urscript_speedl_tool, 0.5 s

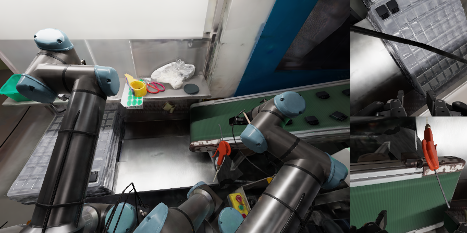R 338 527 441, 2 88 48, -100 0 4, 88. L -364 443 481, -14 96 26, -88 -24 40, 40. Camera 949, 2 74 68, 100 -3 0

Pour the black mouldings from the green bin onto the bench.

speedl(in_tool([0.000, 0.000, 0.000, 0.00, 0.00, 0.00]), a=5) # right
rq_move(0) # right
speedl(in_tool([0.038, 0.133, -0.043, -0.11, 0.37, 0.58]), a=5) # left
rq_move(139) # left
